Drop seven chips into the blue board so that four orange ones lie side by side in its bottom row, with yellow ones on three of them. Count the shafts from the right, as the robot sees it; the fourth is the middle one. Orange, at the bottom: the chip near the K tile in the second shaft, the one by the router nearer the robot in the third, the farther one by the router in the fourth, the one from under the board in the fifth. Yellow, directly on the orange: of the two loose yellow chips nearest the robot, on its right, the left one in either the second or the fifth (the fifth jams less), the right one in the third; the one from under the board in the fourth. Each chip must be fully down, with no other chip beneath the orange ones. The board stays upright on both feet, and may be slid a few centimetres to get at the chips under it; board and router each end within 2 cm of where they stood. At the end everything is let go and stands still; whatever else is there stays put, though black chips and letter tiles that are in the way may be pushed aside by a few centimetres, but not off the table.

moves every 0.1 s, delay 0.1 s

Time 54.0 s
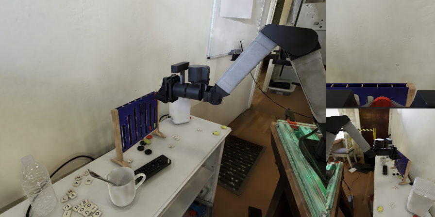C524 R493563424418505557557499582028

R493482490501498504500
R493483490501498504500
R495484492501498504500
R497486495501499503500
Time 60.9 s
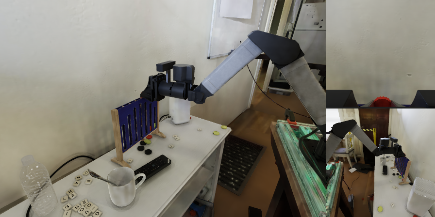C524 R479562425417502555555500583028

hold
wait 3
R500500500
R500499501
hold
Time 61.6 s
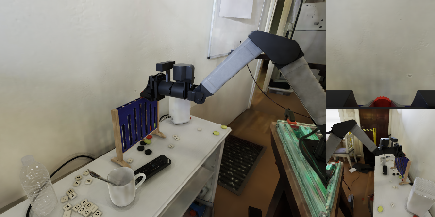C524 R479561425417502555555500583028

hold
hold
R500499501
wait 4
R500499500500500500518
R500500500500500500518
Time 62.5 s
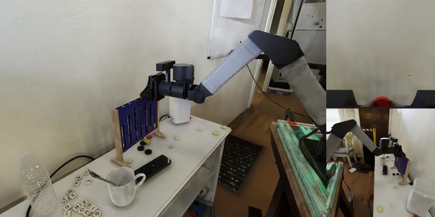C524 R479561425417502555555500583031

R500500500500500500511
hold
hold
hold
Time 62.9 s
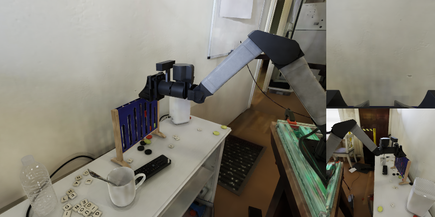C524 R479561425417502555555500583044

hold
R500498499
R500495500
R500489500
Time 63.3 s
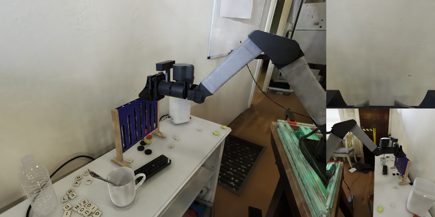C524 R479561425417503555555500583044

R500482500
R500475500
R501468499502500503500
R504463497502500504500
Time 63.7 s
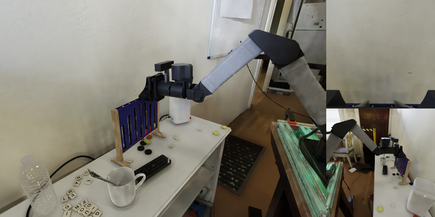C524 R479563425417506555555500583044

R507458496502500504500
R513456492502500505500
R518458489502500505500
R528471483501500503500
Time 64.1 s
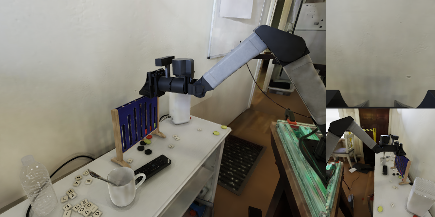C524 R480557425417505555555500583044

R535485480
R541495481499500499500
R544499484498501497500
R540496488498501497500
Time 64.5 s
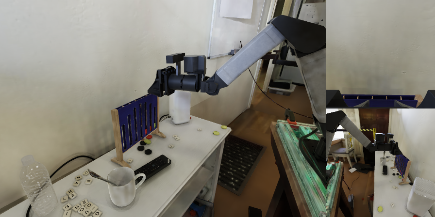C524 R490556420417508555555500584044

R540498496496501496500
R542503501494500493500
R545508506493500492500
R544510511493500491500
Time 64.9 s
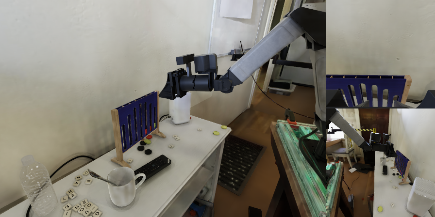C524 R502559418418518555556499583044

R540511512493499490500
R535510511493498491500
R535510511493498491500
R535512512493497490500
